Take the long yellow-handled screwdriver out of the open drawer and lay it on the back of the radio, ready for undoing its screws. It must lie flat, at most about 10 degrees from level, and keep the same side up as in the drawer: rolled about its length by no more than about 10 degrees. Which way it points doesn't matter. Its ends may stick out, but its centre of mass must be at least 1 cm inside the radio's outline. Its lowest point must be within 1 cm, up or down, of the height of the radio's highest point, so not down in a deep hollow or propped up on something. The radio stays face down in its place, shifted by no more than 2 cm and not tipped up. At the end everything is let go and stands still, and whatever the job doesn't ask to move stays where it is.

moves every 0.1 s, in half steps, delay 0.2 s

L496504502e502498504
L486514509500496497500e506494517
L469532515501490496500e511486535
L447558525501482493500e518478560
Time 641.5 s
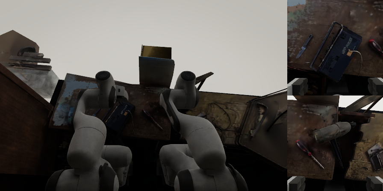C562 R550734363500600500600500501079e551647248 L449734361500600496600500503078e451646248

L423588530501474490500e519470591
L402616529498468487500e514464623
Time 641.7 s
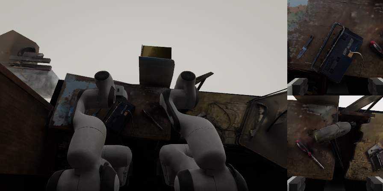C562 R550734363500600500600500501079e551647248 L446735362501600498600499506078e452646250

L379638521498462487500e504464648
L359654508498456487500e486468667
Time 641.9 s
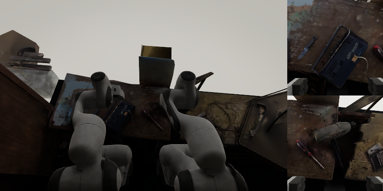C562 R550734363500600500600500501079e551647248 L440741365503600500599497514078e454644255

L341668486500450489500e466478678
L330678457500446492500e439490681
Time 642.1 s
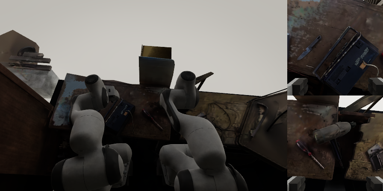C562 R550734363500600500600500501079e551647248 L430750366505600502597495525078e454642265

L326684423500442494500e412506677
L329688387497438497500e387522665
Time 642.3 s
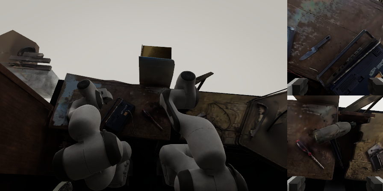C562 R550734363500600500600500501079e551647248 L417761364507600504592492538078e451640276

L385638409496456499500e408522619
L394636385492456503500e394534606
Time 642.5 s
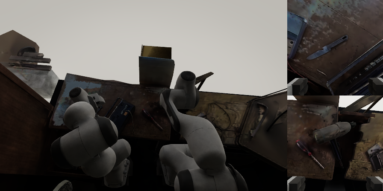C562 R550734363500600500600500501079e551647248 L403773358507600506585491552078e445641287

L406634361490452507500e380548591
L406644320489444509500e353564579
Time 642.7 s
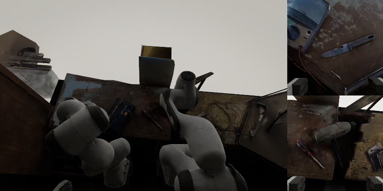C562 R550734363500600500600500501079e551647248 L394783349506600504579493561078e438643295

L421652279483442509500e330580563
L458616333485462505500e367566543
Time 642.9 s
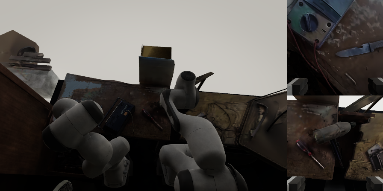C562 R550734363500600500600500501079e551647248 L386791339502600504569496572078e430646300

L485608336483464503500e368574528
L504596340482464505500e373580513
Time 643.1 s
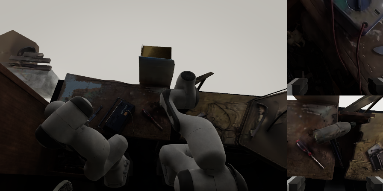C562 R550734363500600500600500501079e551647248 L380801321500600500559501581078e420650303

L517590322478462506500e370590496
L536584312476462505500e371596484
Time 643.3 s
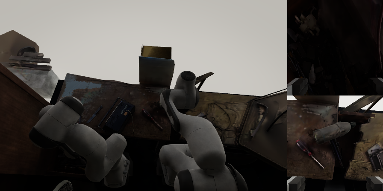C562 R550734363500600500600500501079e551647248 L379807311498600496552504585078e411655304

L550574328476470502500e380594473
L556562361479476499500e398586468
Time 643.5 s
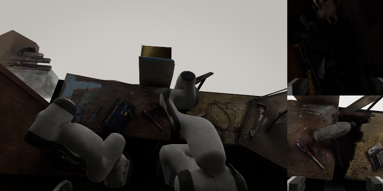C562 R550734363500600500600500501079e551647248 L379812297497599490542510590078e402660303

L550546393482482499500e423572475
L540532431487490499500e447554484
